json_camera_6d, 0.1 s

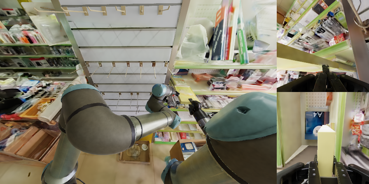R 410 75 714, -9 -66 75, 1 75 66, 29. L 305 -5 757, 62 2 79, -69 -47 55, 0. Camera 594, -1 -75 -67
{"right": {"position": [0.410, 0.075, 0.714], "rotation": [0.996, -0.065, 0.063, 0.007, 0.750, 0.661], "gripper": 0.029}, "left": {"position": [0.305, -0.005, 0.757], "rotation": [-0.382, 0.880, 0.281, -0.690, -0.474, 0.548], "gripper": 0.000}}

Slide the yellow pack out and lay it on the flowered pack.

{"right": {"position": [0.410, 0.075, 0.714], "rotation": [0.996, -0.065, 0.063, 0.007, 0.751, 0.661], "gripper": 0.000}, "left": {"position": [0.302, -0.004, 0.755], "rotation": [-0.380, 0.881, 0.282, -0.688, -0.472, 0.551], "gripper": 0.000}}
